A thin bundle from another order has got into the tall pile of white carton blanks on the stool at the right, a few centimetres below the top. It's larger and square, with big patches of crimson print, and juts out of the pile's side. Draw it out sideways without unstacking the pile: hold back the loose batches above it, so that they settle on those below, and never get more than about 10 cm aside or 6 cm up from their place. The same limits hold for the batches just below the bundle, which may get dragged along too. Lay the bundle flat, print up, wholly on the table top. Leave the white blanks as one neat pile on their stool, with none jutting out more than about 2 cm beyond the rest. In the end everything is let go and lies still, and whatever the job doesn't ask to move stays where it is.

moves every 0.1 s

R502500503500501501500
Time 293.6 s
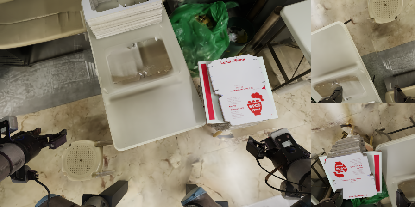C575 R581655263502587549400499505087 L400658270502588547400498506087

R509499510500503503500
R519498521500507506500
R532497536501511509500
R547499551501516513500
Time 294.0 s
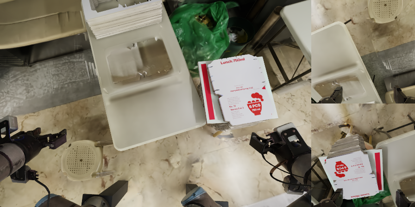C575 R585655267500587549401495510087 L400658270502588547400498506087

R560504566501521517500
R573512579500525520500
R584523591500528523500
R568521573500523519500
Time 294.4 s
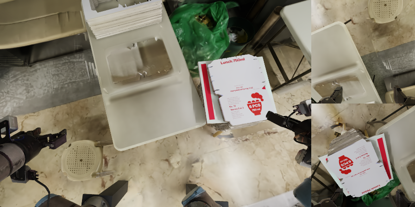C575 R601658284496587550406480529087 L400658270502588547400498506087

R573532579499525521500
R579545585499527522500
R564538568499521518500
R571553577498524520500
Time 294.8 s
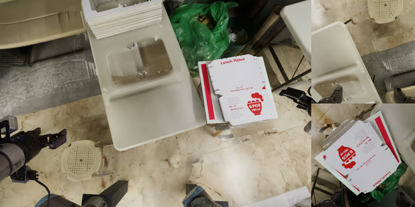C575 R619666303492586550419465547087 L400658270502588547400498506087

R576568582497527523500
R561558566498522518500
R566574571497525521500
R567588573497526522500
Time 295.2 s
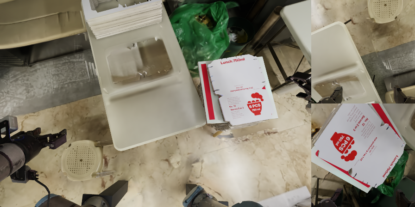C575 R635681321487585550437454562087 L400658270502588547400498506087

R553573557497521518500
R554586560497522519500
R552595558496523520500
R551604557496524521500
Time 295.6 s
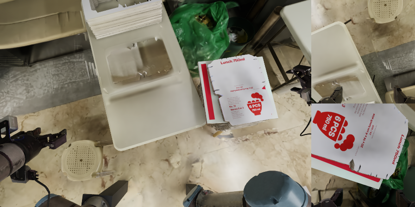C575 R648702335483584551458447574087 L400658270502588547400498506087

R539584544496519516500
R534584539496518516500
R528577533497516514500
R524571528497514512500
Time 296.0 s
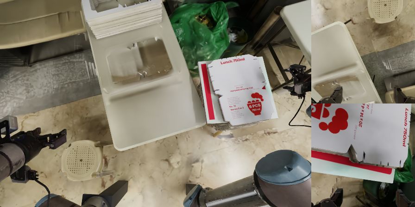C575 R657722345479583551478445581087 L400658270502588547400498506087

R518557521498511510500
R513539514498508506500
R508523508499505504500
R505512504500502502500
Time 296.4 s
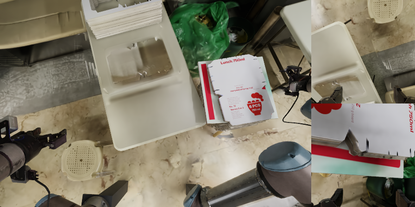C575 R660733349478583551488445583087 L400658270502588547400498506087

R503506502
R502503501
hold
hold
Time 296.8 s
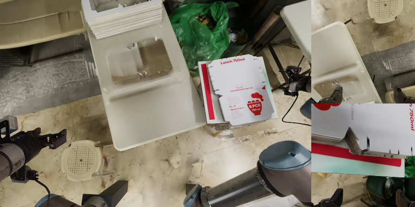C575 R661735350477583552488445583087 L400658270502588547400498506087

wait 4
L502500502
L507499507500503500500
L515499516501507500500
L525498527502512501500
L537498539503517501500
L548498550504522501500
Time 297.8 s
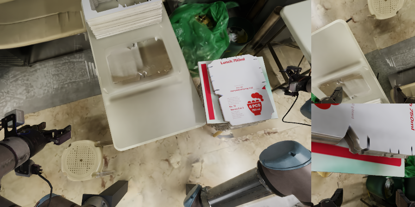C575 R661735350477583552488445583087 L405658276505588548401498515087

L560500560505527502500
L571502569507532502500
L581505576509536503500
L591509581511540503500
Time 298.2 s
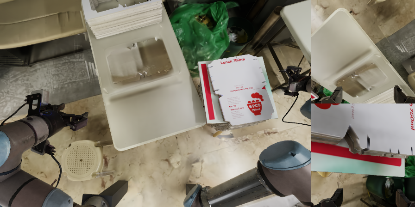C575 R661735350478583552488445583087 L421658292516585549408495539087

L601514585513543504500
L580512565510534503500
L586517566512536503500
L592522566514538504500
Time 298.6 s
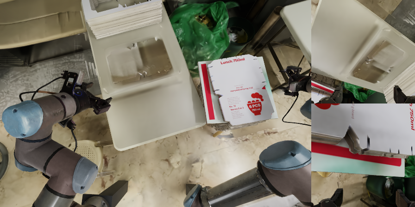C575 R661735350478583552488445583087 L442662309529581550425487565087

L606530571518543504500
L586526556515535503500
L593533555517538503500
L599540553520540504500
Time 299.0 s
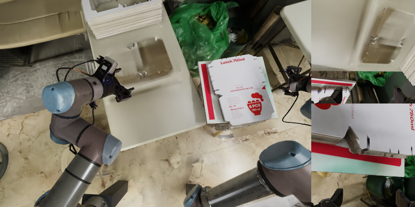C575 R661735350478583552488445583087 L465668324543576549449476583087

L610550553524544504500
L589541541520536503500
L593549537522537503500
L596556531525539503500
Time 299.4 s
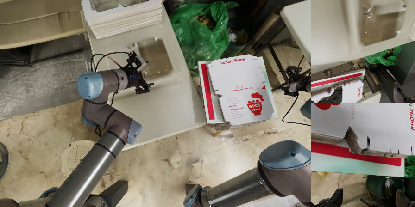C575 R661735350478583552488445583087 L488679335557569545479459589087

L603566527529542503500
L607576521532544503500
L583561514526534502500
L580565507527534501500
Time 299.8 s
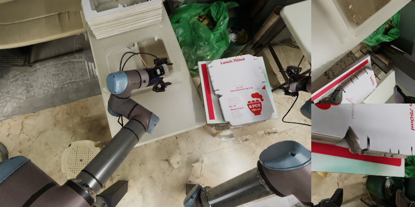C575 R661735350478583552488445583087 L512695341570560539509439579087

L576568500528534501500
L577575493531535500500
L576581487533536500500
L571583480533535499500
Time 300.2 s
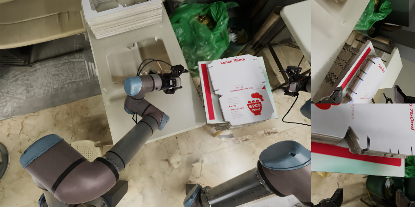C575 R661735350478583552488445583087 L530712341580552531529422556087

L563581475532532499500
L555577472530529498500
L546571471528526498500
L537563471525522498500
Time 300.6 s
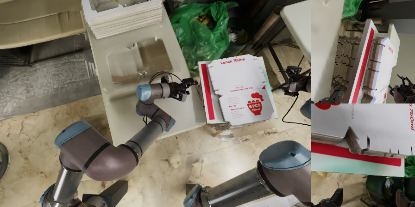C575 R661735350478583552488445583087 L544730335587544522538411526087

L529553474521519498500
L522543477517515498500
L515531483512511498500
L510520489508507499500
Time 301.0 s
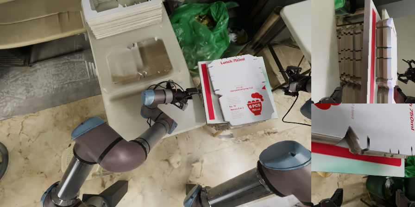C575 R661735350477583552488445583087 L549741329590539517539408507087

L506512493504504499500
L504506496
L502503498
L501502499
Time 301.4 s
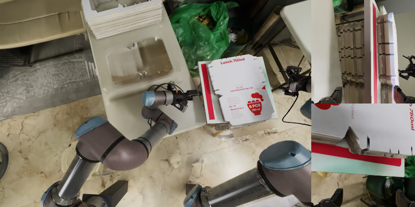C575 R661735350477583552488445583087 L550743328591538516538408504087

hold
hold
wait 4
R500502500500501501465 L502500500500500500474
R500504499500501503465 L504501501500500500474
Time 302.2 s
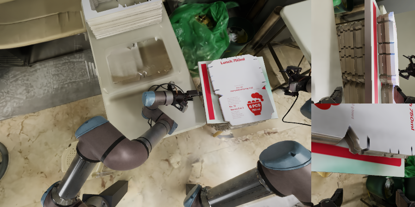C575 R661735350477583552488445583087 L550744328591538515538408504087

R500509498501501505460 L508503501500500500472
R501513497502501508460 L511504502
R502518496502501510460 L514505503500500500485
R501520495503502511460 L517506503
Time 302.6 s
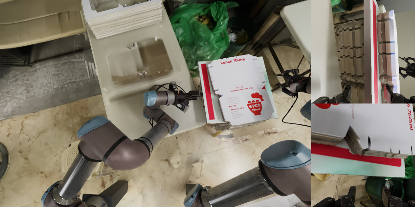C575 R660737350473580553492443582048 L553744328591538515538408503059

R501521495503502512460 L518506503
R502522495503502512460 L519506503
R501523495503502512463 L520505503
R501523495503502512478 L520505503
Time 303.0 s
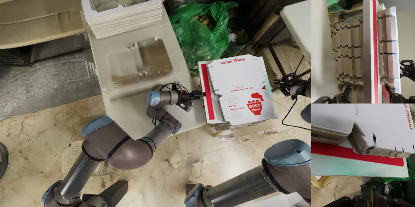C575 R661741349467576556499440580009 L557746329591538515538408503057

R501523496503502513489 L520504503500499500494
R500524497503502513492 L520504502500499500494
R499523498502502514500 L520503502500499500492
R498523498502502514500 L519503502
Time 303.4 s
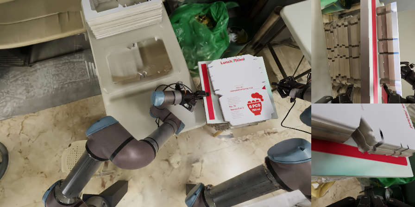C575 R660747348460571558506439579000 L562746329591538516538408503051

R496520499502502515500 L518503502
R495519498502502516500 L516502502
R492516498502502518500 L513502502
R490513498501503520500 L510501501
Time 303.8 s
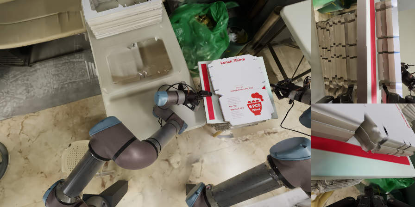C575 R659751348452564560516439578000 L566747330591538516538408503049

R489509498501503521500 L507501501500500500460
R488506498501503522500 L504500501500500500460
R488503498501502521500 L502500501500500499460
R489502498500502520500 L501499500
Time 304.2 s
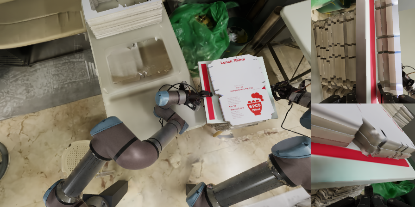C575 R655753347442554561528442577000 L568747330591538516538407503034

R492498499500502515500 L500499500500500500465
R495495499500501510500 L500499500500500500466
R498493499500501505500 L500499500500500500466
R500492500 L500498500500500500466
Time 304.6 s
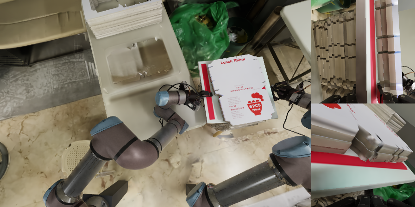C575 R653752347438548562534445576000 L568747330591537516537407503033

R501490500 L500495500
R502487500 L500493500
R502483500 L500487500
R502480500 L500482500
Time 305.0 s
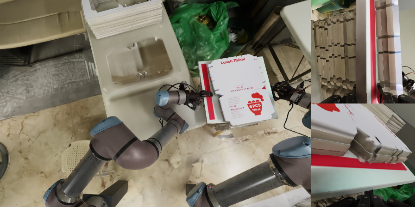C575 R653751347438548562535446577000 L568747330591538516538407503033

R501477500 L499478500
R501474501 L499474501
R500476501 L498476501
R498479501 L496478501
